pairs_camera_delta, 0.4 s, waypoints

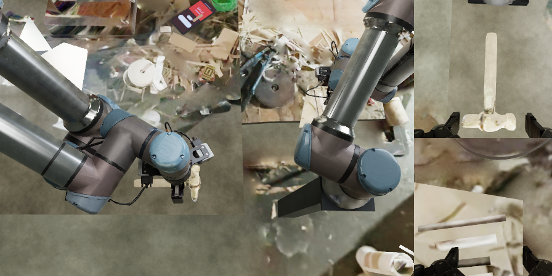R 518 -187 1469, -1 44 90, 9 -89 44, 88. L -77 114 960, 0 29 96, -1 -96 29, 88. Camera 1357, 0 -30 -95

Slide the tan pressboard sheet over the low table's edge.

R: position x=+0 y=+25 z=-9 rotation rx=+0.0 ry=+0.4 rz=+1.2 | L: position x=+2 y=-3 z=+0 rotation rx=-0.2 ry=+0.5 rz=+0.5
